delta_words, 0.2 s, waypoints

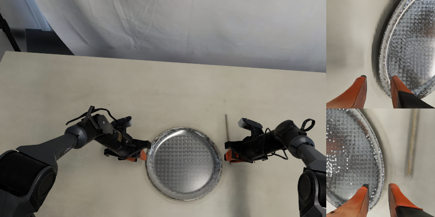R 245 845 306, -50 87 2, 86 50 -4, 23. L -58 853 307, 49 87 -7, 87 -50 -2, 25. Camera 911, 2 87 50, 100 -3 0

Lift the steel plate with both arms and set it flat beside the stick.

R left 13 down 33 near 2 tipnear 1 open 1 L right 19 down 25 away 4 tipaway 1 ccw 1 close 1
